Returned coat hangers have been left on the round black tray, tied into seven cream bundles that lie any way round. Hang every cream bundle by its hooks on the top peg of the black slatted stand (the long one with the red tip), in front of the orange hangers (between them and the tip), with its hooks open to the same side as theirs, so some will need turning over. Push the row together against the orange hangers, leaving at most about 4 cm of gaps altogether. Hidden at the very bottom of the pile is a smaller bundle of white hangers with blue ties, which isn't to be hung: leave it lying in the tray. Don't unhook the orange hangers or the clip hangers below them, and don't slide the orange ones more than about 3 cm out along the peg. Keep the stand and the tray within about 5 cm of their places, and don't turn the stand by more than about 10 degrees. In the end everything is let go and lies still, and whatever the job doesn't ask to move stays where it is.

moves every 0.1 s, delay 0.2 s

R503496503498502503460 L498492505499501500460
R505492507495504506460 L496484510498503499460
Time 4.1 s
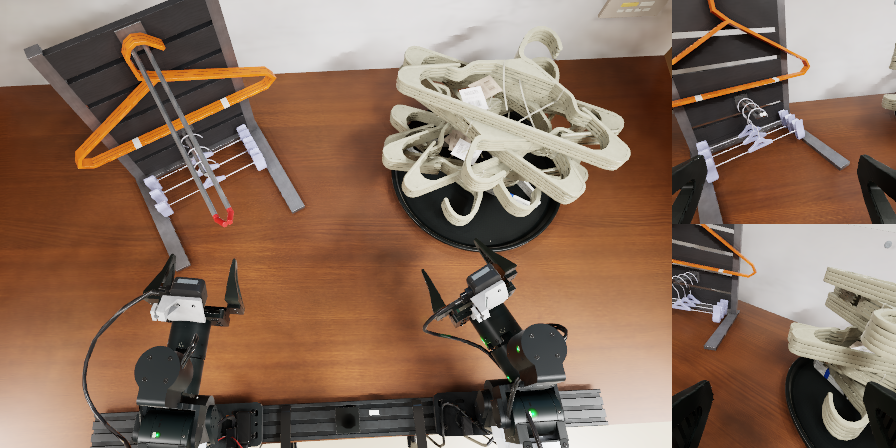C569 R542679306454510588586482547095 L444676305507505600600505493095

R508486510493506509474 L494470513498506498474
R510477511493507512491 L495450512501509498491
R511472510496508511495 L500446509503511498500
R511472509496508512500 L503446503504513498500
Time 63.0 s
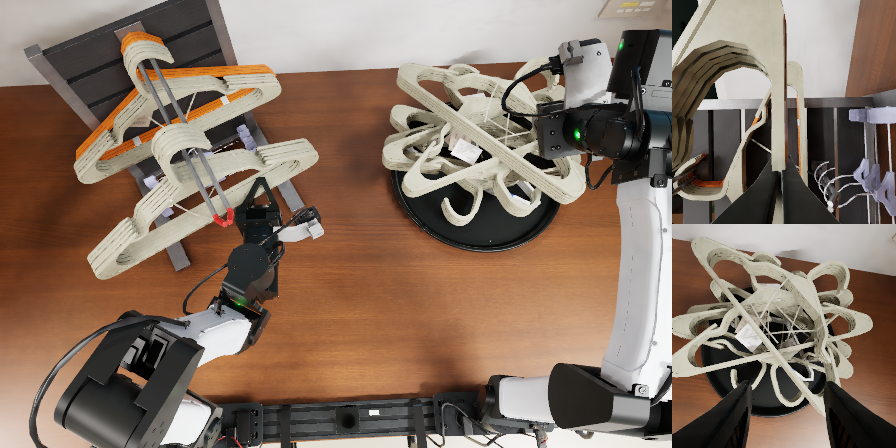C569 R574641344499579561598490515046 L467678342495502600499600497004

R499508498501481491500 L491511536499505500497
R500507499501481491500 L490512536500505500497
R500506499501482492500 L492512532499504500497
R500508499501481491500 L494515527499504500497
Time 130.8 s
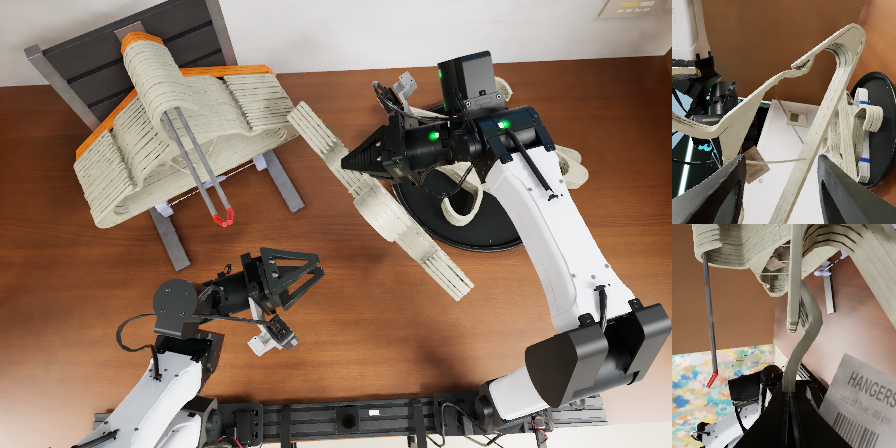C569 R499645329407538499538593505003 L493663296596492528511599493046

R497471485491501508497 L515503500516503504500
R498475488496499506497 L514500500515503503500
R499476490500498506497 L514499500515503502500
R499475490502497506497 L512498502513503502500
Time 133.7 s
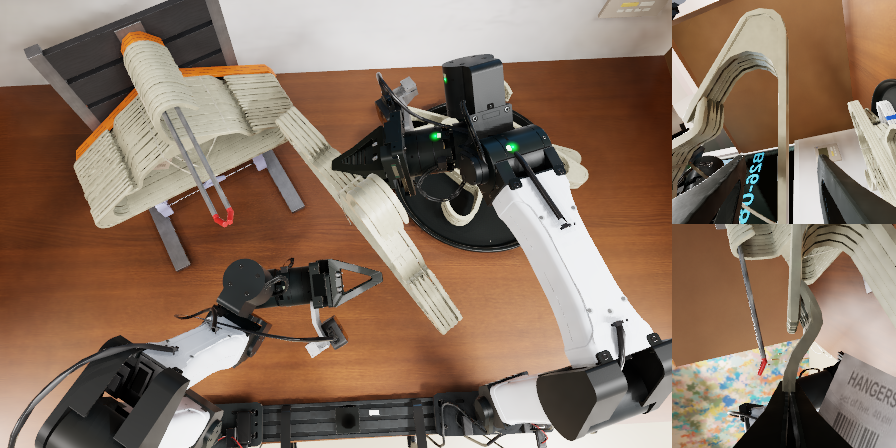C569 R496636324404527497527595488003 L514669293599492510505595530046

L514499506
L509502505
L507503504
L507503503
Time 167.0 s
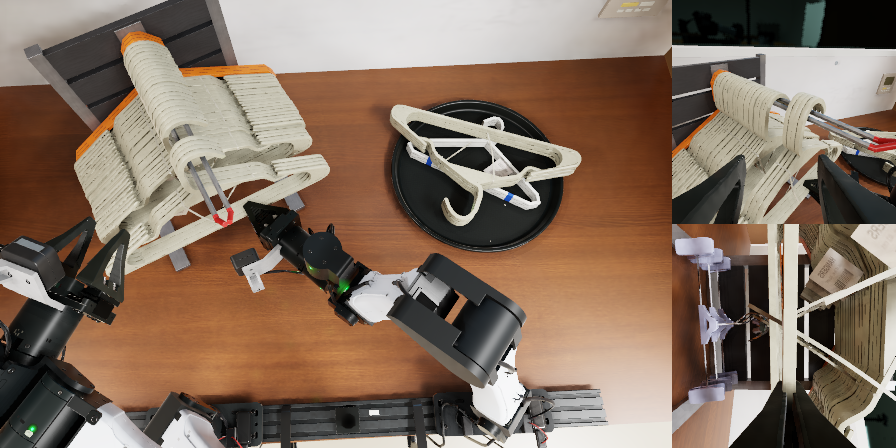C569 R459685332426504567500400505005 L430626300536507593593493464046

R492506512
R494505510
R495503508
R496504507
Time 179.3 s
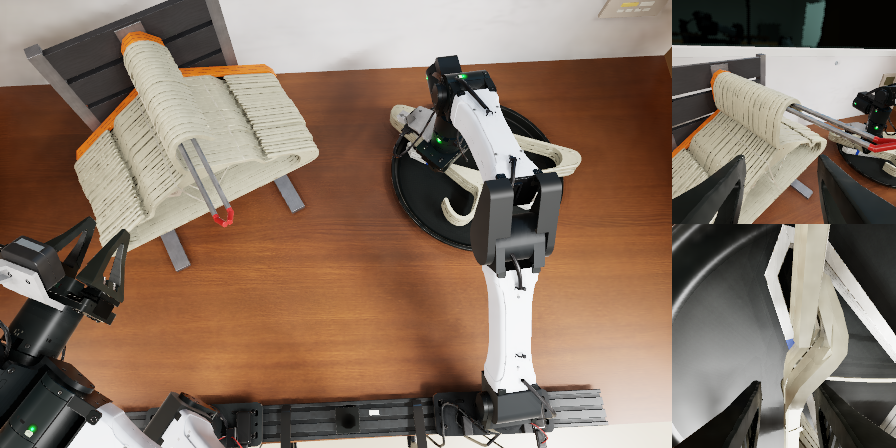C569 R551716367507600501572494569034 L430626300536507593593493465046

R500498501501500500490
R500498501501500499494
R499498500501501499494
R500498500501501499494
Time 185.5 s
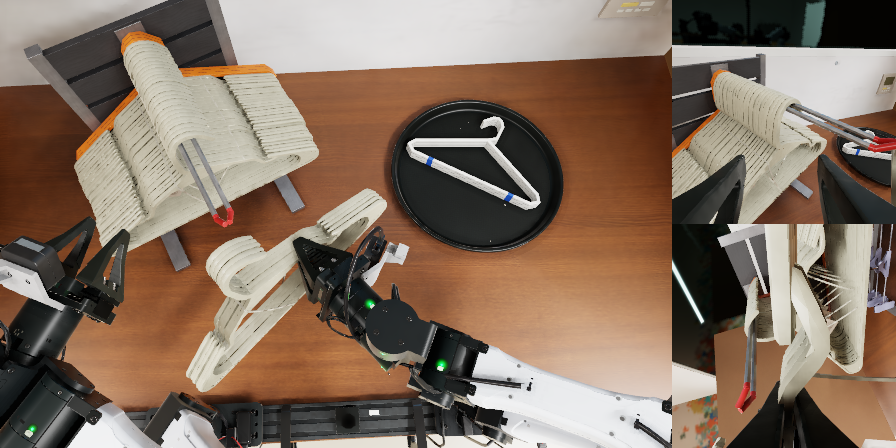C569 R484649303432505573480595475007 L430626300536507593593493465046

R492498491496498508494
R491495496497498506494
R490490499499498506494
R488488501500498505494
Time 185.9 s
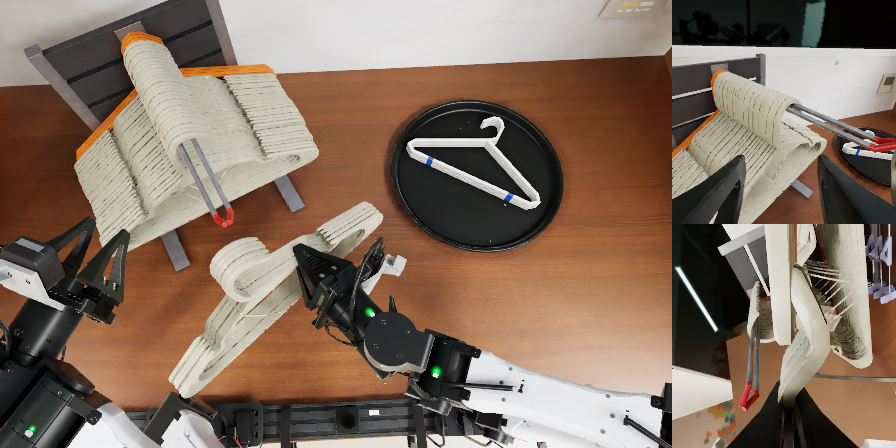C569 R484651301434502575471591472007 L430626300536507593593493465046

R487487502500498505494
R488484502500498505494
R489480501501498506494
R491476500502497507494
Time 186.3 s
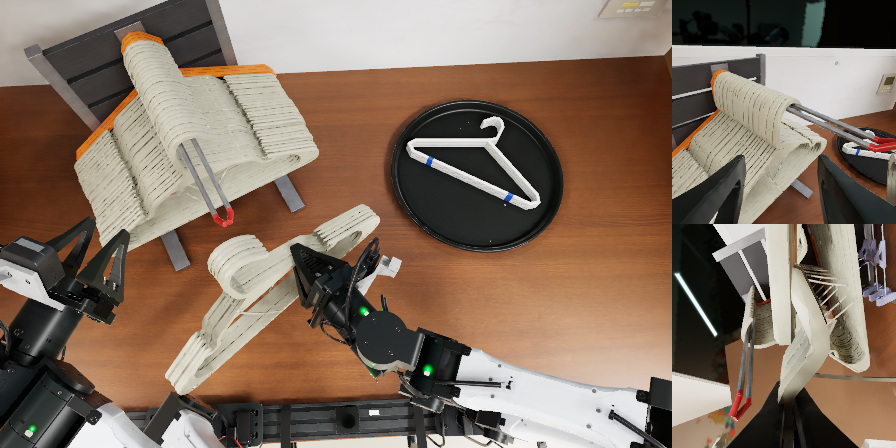C569 R482654302435504576471591470007 L430626300536507593593493465046

R492474499502497507494
R491474498502497507494
R491475498502497506494
R492475499502497506494
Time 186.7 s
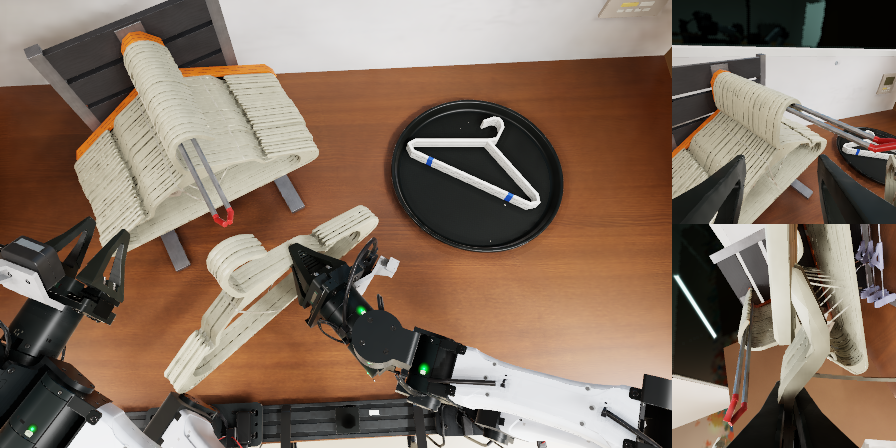C569 R482655303436504576470591470007 L430626300536507593593493465046

R493478498502497506494
R494486498501497504494
R496494498500497502494
R497498498
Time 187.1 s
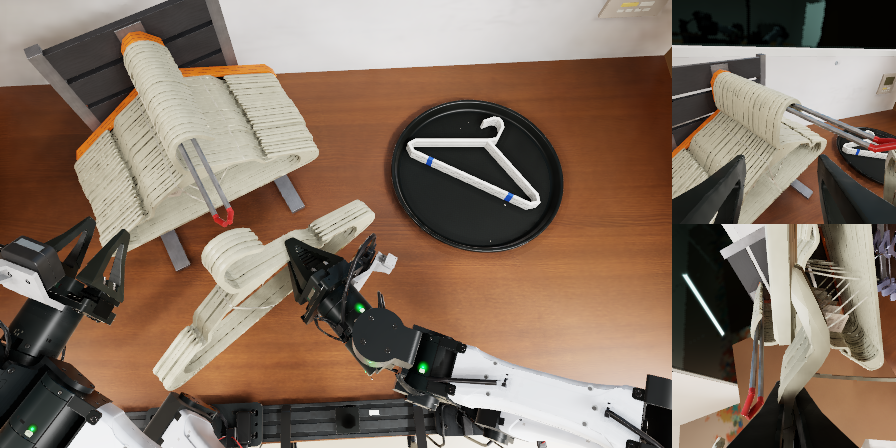C569 R481650303435501576467590471007 L430626300536507593593493465046

R498499498
hold
hold
hold
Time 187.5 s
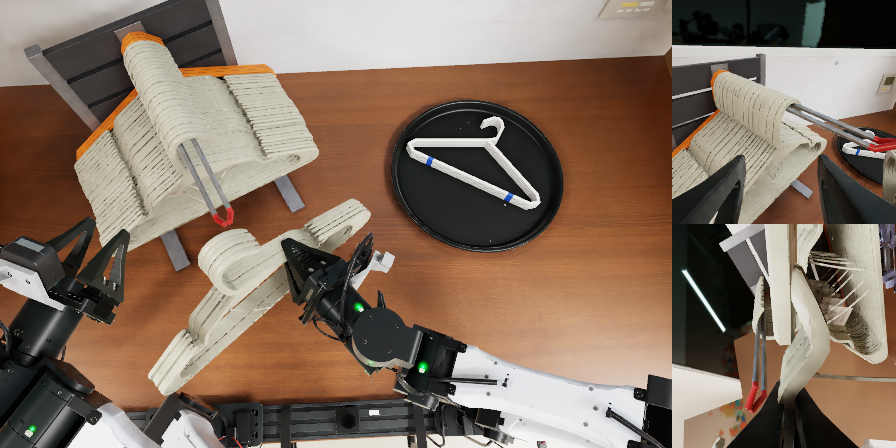C569 R480649302434499575466589470007 L430626300536507593593493465046

hold
hold
R501499503500501499494
R502497506
R501496506500502500494
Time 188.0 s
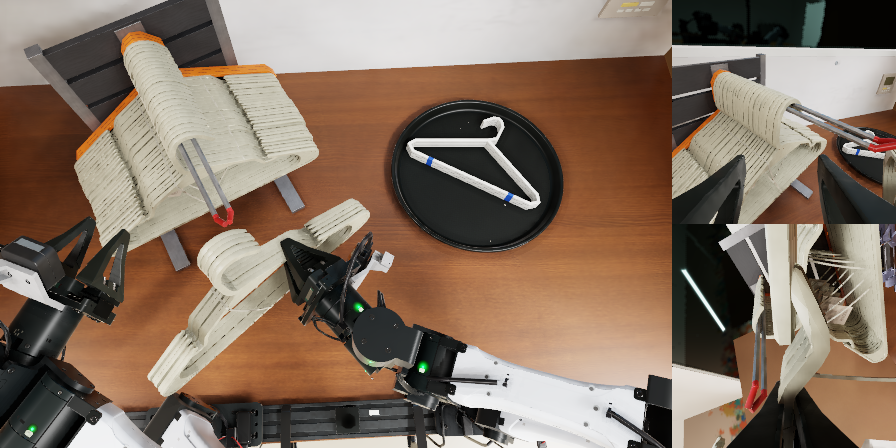C569 R480648302433499574466589470007 L430626300536507593593493465046

R501496508
R501497508
R501500509500502499494
R498501508
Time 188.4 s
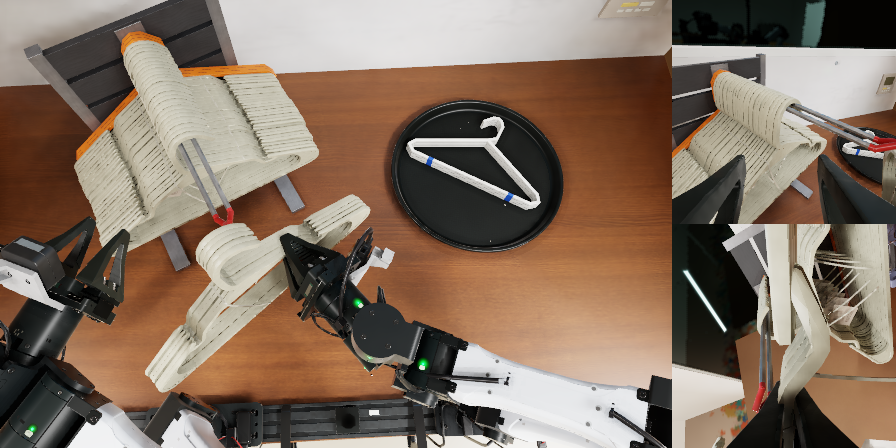C569 R480647303434499575465589471007 L430626300536507593593493465046

R497502508500502499494
R497502508
R497501508
R497500509501502500494
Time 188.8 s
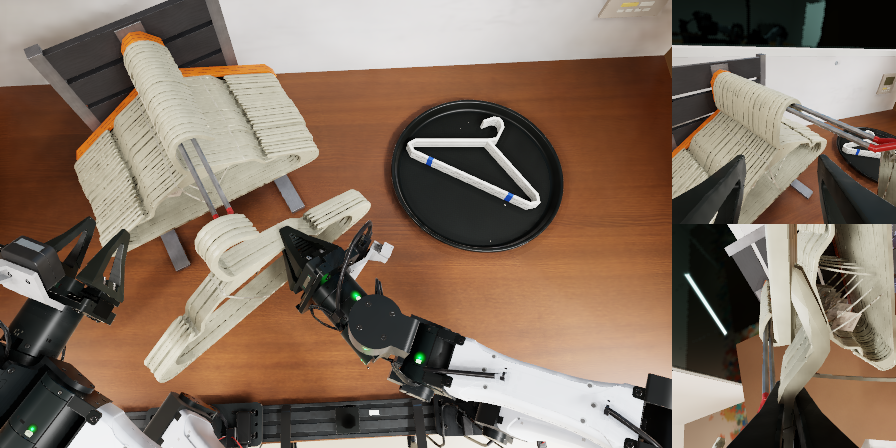C569 R479646306435500576465589471007 L430626300536507593593493465046

R497499509
R496499509501502500494
R496499509
R496499508501502500494
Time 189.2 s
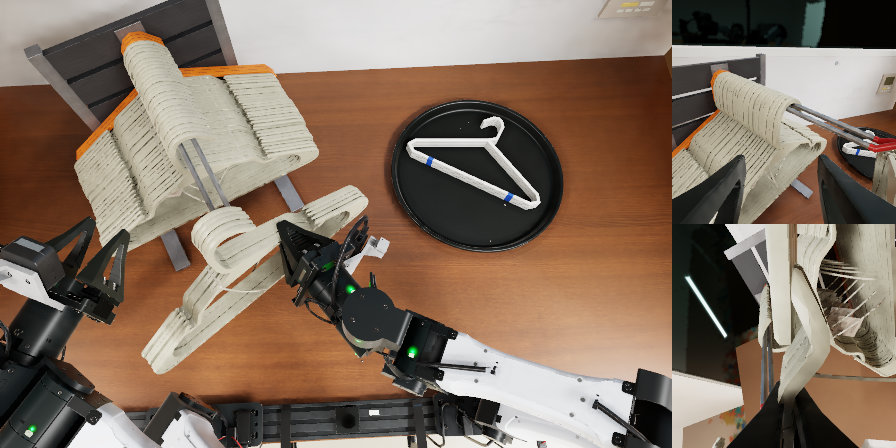C569 R478647309436500577465589471007 L430626300536507593593493465046

R497499509
R497499509501503500494
R498499509
R497499509
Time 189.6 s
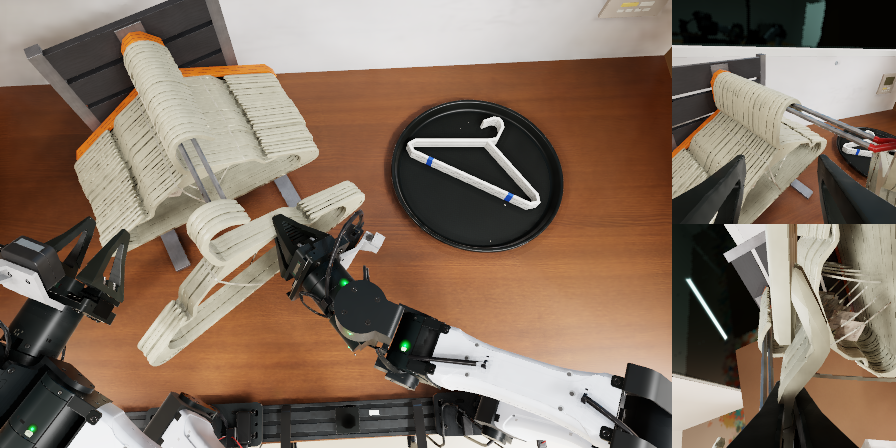C569 R477647310437500578465589472007 L430626300536507593593493465046

R498499510501503500494
R498499509
R498499509
R498499510501503500494
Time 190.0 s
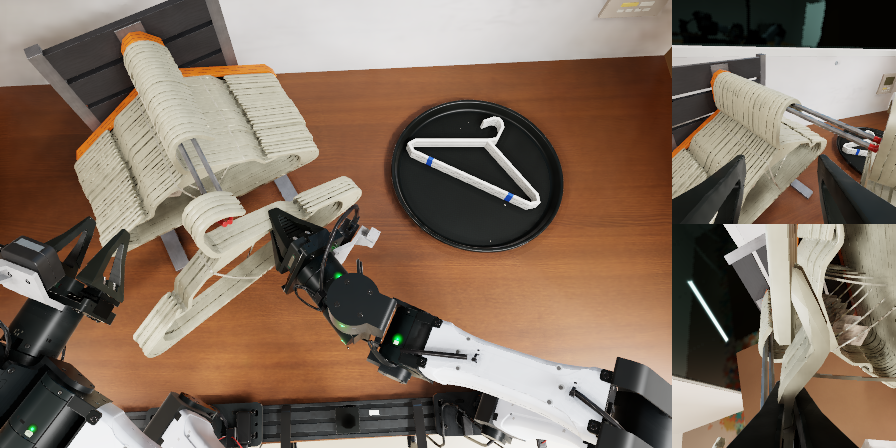C569 R475647313438500579465589472007 L430626300536507593593493465046

R497499510501503500494
R497500510501503500494
R498500510501503500494
R499500510501503500494
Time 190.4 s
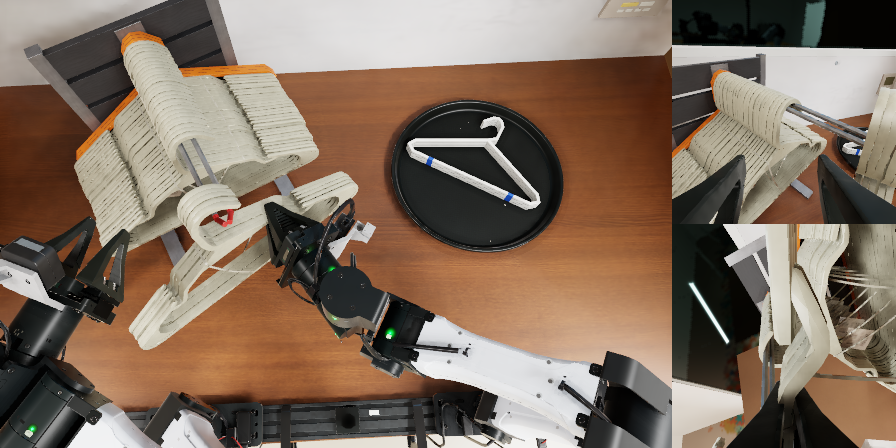C569 R474647315439500579464589473007 L430626300536507593593493465046

R500499507
R501499505
R501499503
R502500503
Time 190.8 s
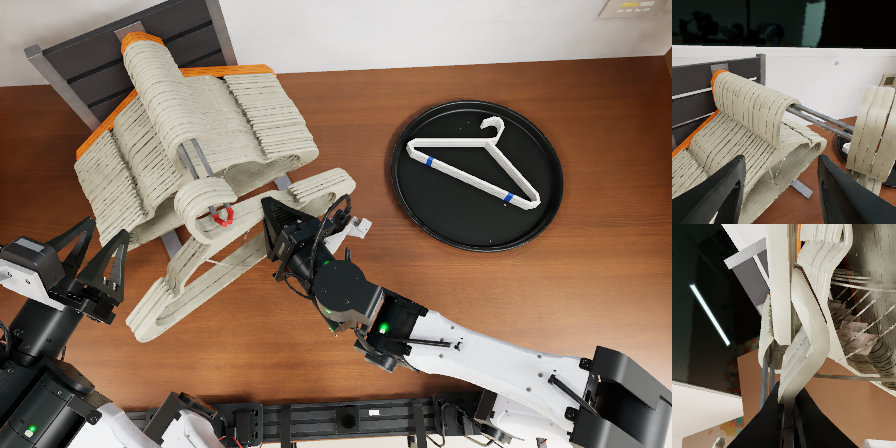C569 R473647317440500580464589473007 L430626300536507593593493465046

R502500503
R502501503
R502501503
R502501502
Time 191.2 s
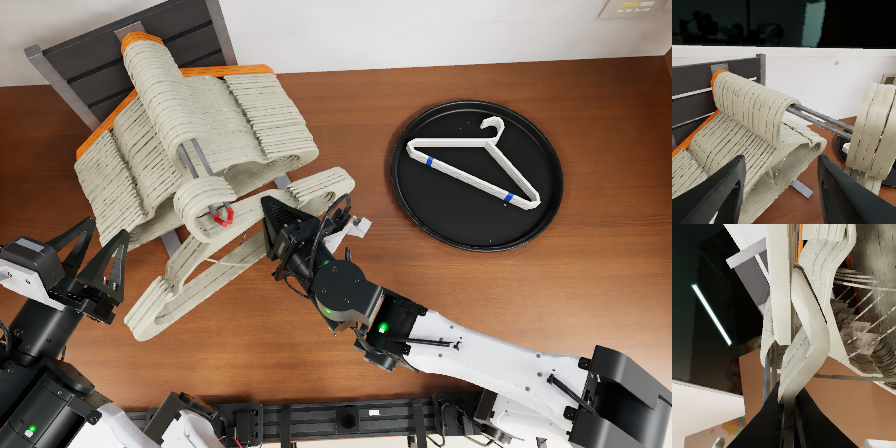C569 R473646317440499580463589473007 L430626300536507593593493465046

hold
hold
hold
hold
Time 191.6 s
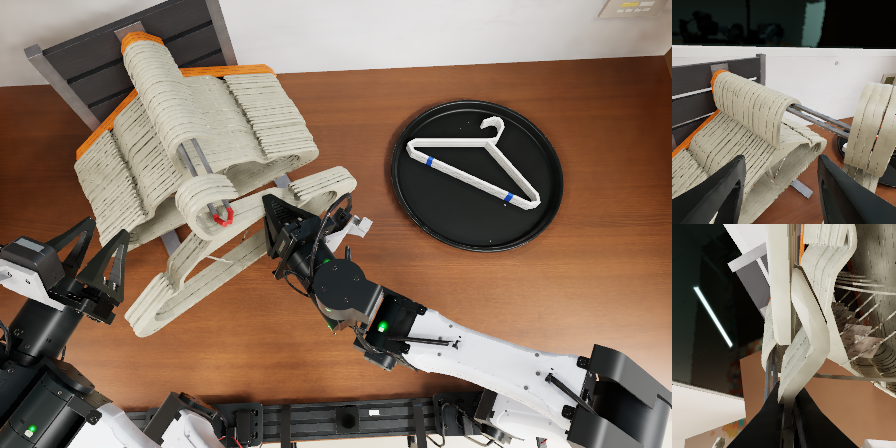C569 R473646318442499581463589474007 L430626300536507593593493465046

R494507509500502500494
R489513519500504500494
R486522529499506499494
R488526532499507498494
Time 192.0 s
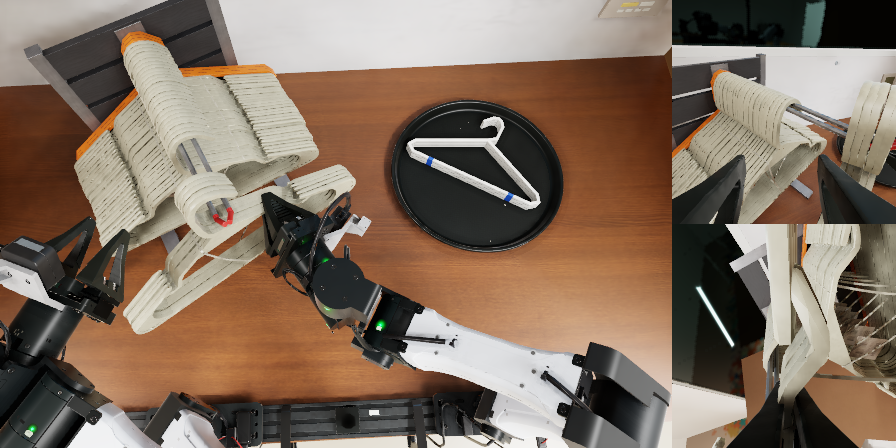C569 R473646319442498581462589475007 L430626300536507593593493465046

R492519525499505499494
R493516521500504500494
R493512517
R493511516500502500494
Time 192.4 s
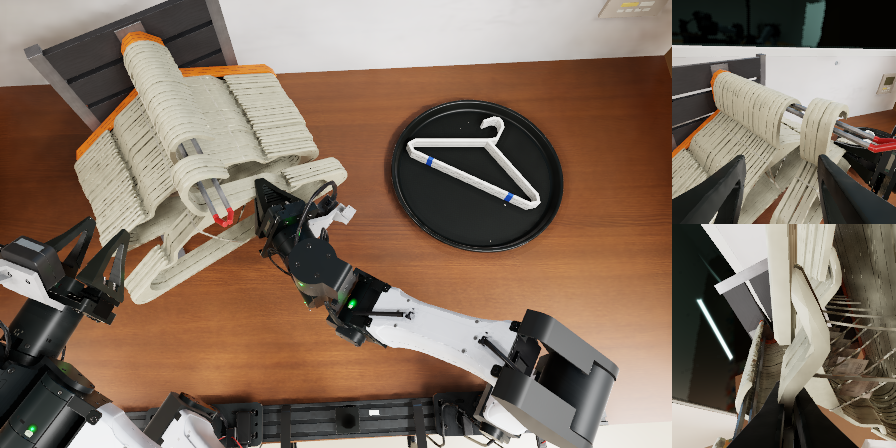C569 R468656329448500586462590477007 L430626300536507593593493465046

R494512513
R494509511
R494507509
R494507507
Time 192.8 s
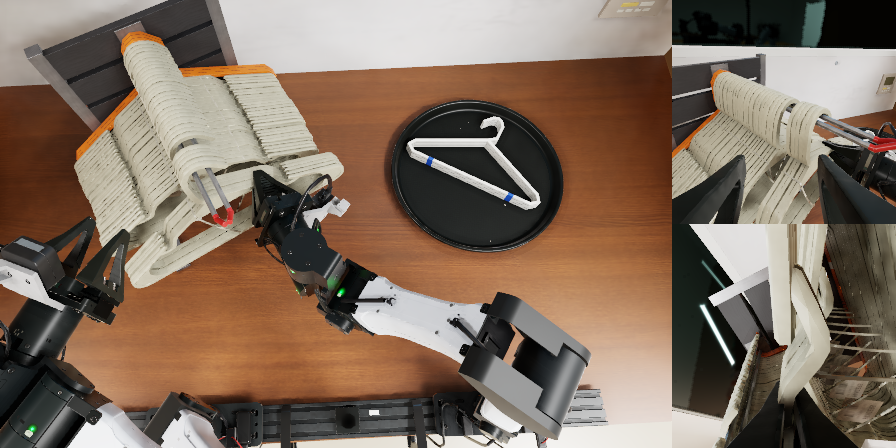C569 R467659334451500587461590478007 L430626300536507593593493465046

R493506506
R494506507
R494506507
R494506507
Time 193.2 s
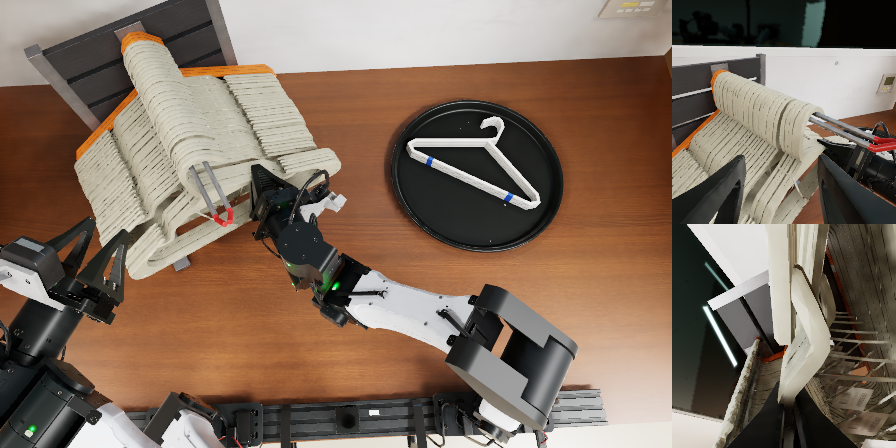C569 R466660338452499588460589479007 L430626300536507593593493465046

R495506505
R496506503
R497506502
R497506502
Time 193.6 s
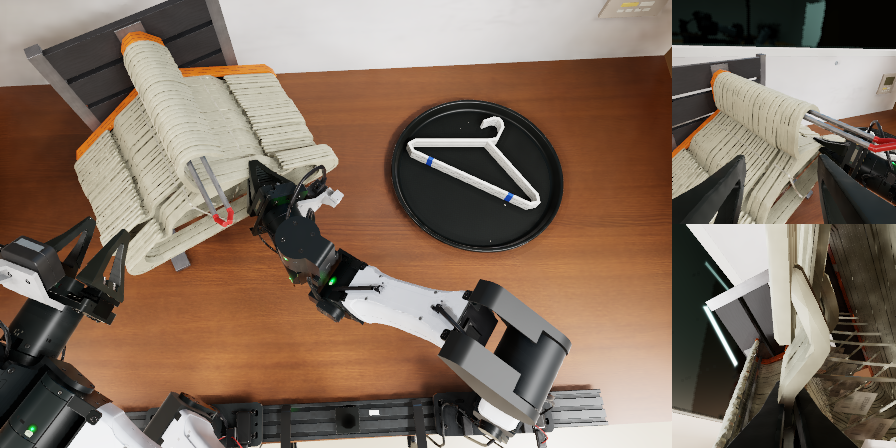C569 R465660339452498588460589480007 L430626300536507593593493465046

R497506502
R497506502
R498506501
R498506501
R498506500
R499504500499499499540
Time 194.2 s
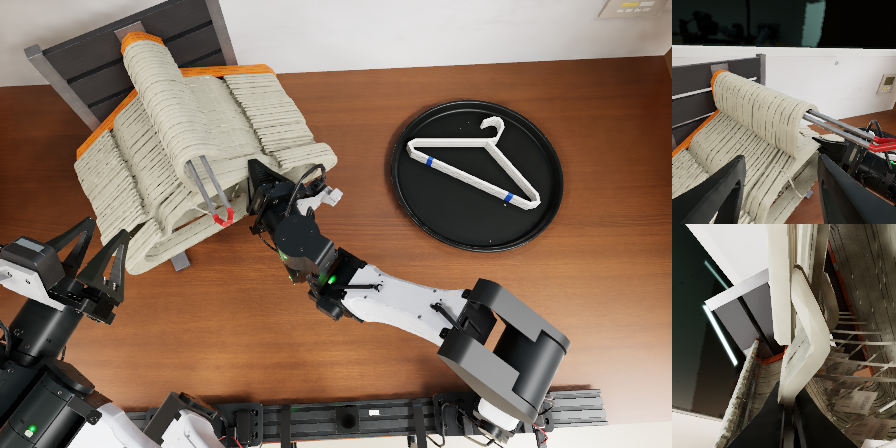C569 R464660340451498587460589479007 L430626300536507593593493465046

R500502500499500499540
R501502499499500499525
R501505497
R502506497
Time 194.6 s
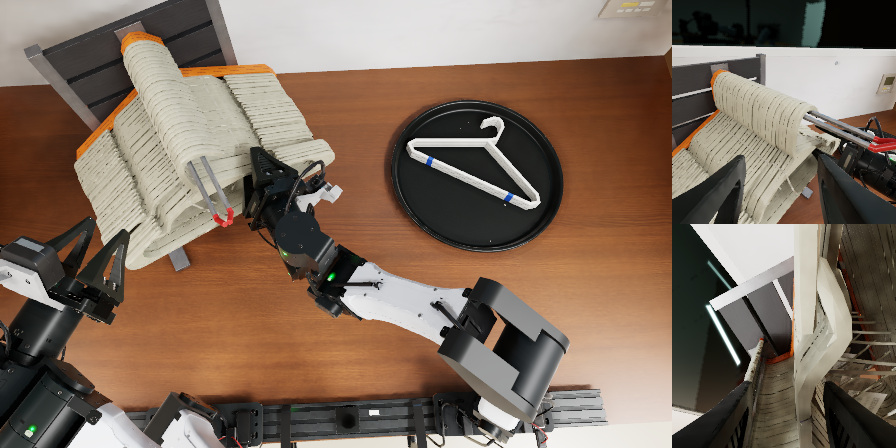C569 R464658341452497587459589480045 L430626300536507593593493465046

R502506497
R502506497
R501506496
R501506496
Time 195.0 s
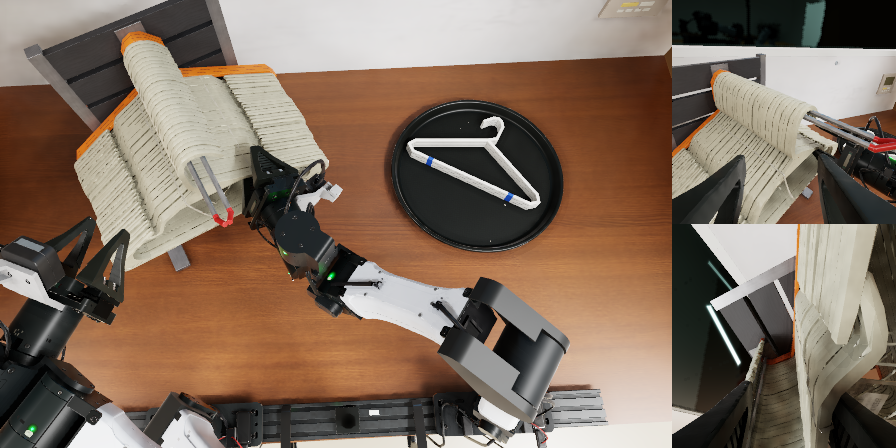C569 R464658341452497587458589480046 L430626300536507593593493465046

R501505496
R501503496
R502503497
R502503497
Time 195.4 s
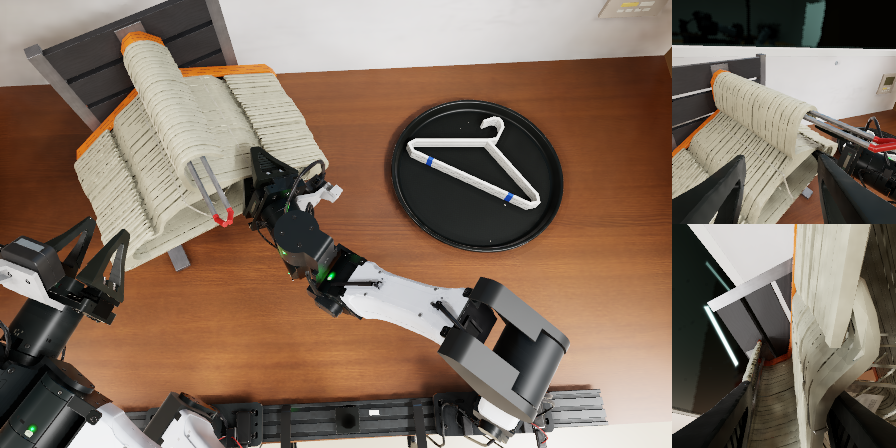C569 R464659341452498588459589480046 L430626300536507593593493465046

R502502497
R502502498
R501501499
hold
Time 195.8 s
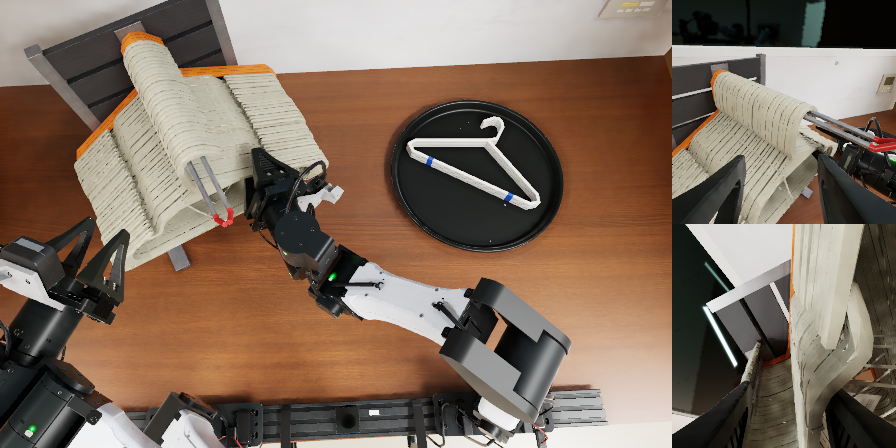C569 R465659341452499588460589479046 L430626300536507593593493465046

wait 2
R506501490
R512501479
R516499469501500500500
R517498465502500500500
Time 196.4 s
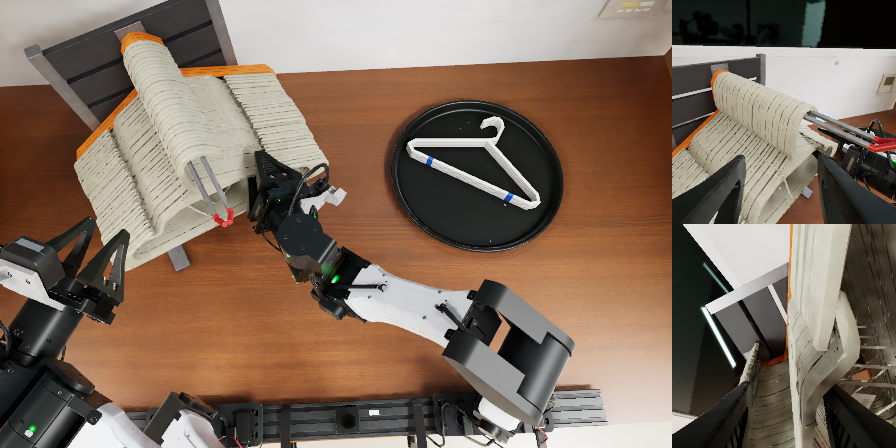C569 R467661339452500587461589478046 L430626300536507593593493465046

R521506469504500497500
R526515475505500493500
R520517484504501491500
R519520488504500490500
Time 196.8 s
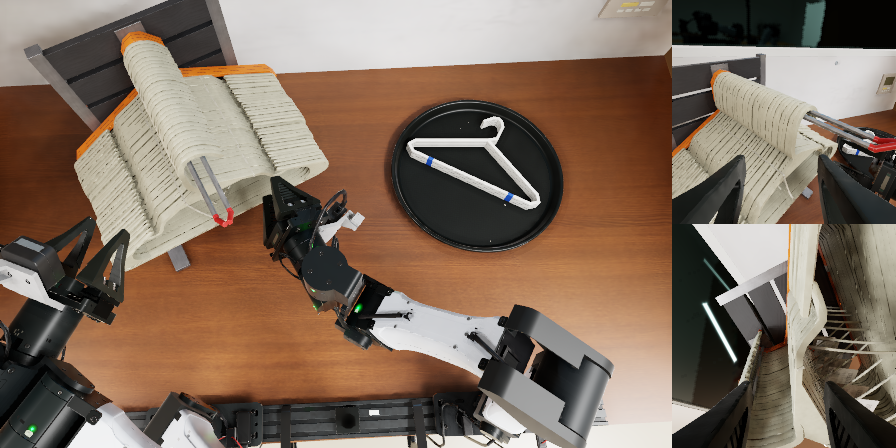C569 R472660329450498587460589479046 L430626300536507593593493465046

R518518490505500491500
R518521491505500490500
R514517495505500491500
R511513496504500492500
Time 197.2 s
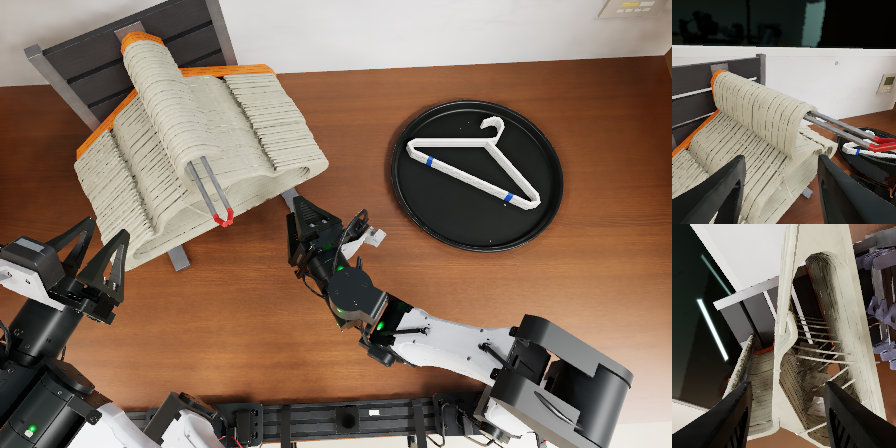C569 R481668324450500587468593482046 L430626300536507593593493465046

R509511497504499493500
R509509498503499494500
R507507499503499494500
R505505499503499495500
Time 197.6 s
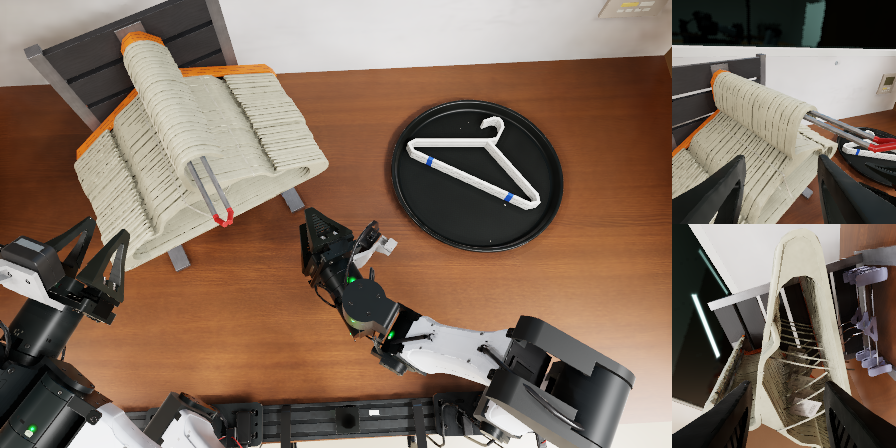C569 R486673321450501587474595484046 L430626300536507593593493465046

R504504499503499496500
R505505499503499496500
R505505499503499496500
R503504499502500496500
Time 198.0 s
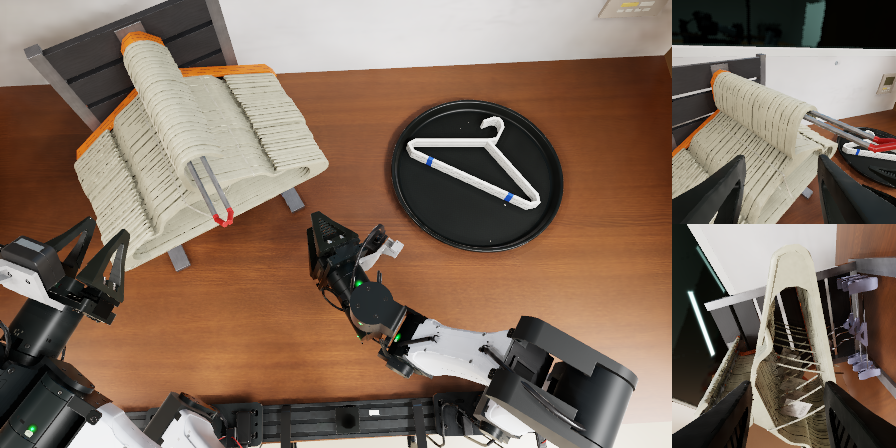C569 R488675321450502586477596485046 L430626300536507593593493465046

R501502500502500497500
hold
hold
hold
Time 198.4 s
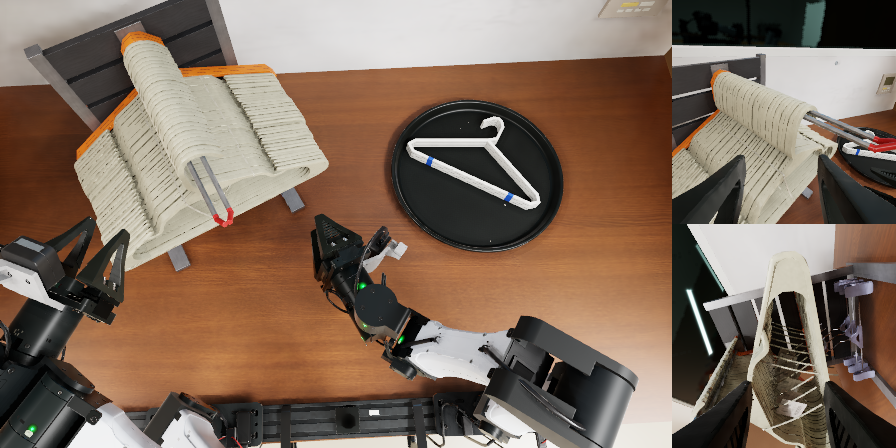C569 R489676320449502586479597486046 L430626300536507593593493465046

hold
hold
R499502501
R499503501
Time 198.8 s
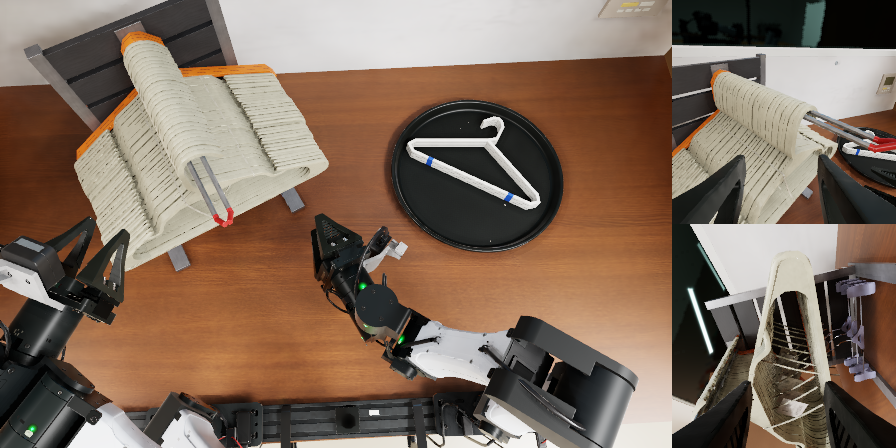C569 R489676320449501586479597487046 L430626300536507593593493465046

R499503501
R499504501
R499503501
R499502500
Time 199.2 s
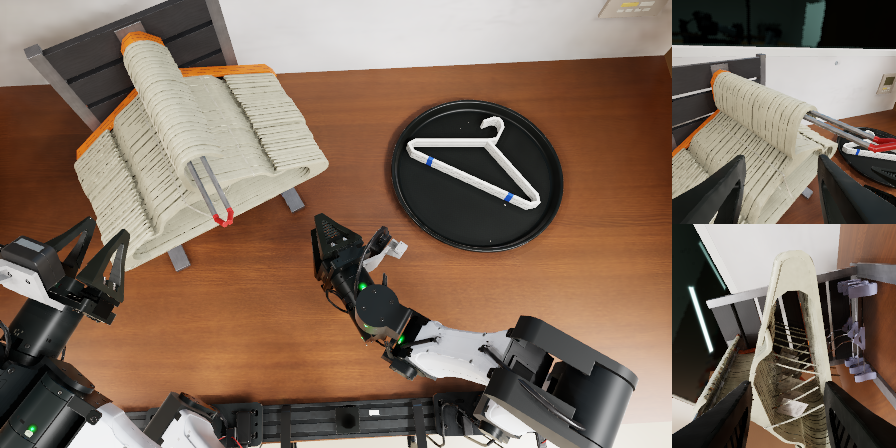C569 R489676320449500586480597488046 L430626300536507593593493465046

hold
hold
hold
hold
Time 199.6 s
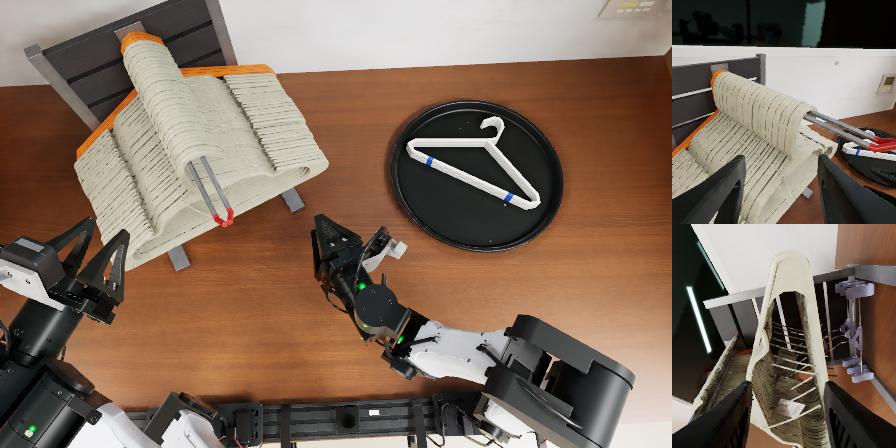C569 R489676320449501586480597487046 L430626300536507593593493465046

done
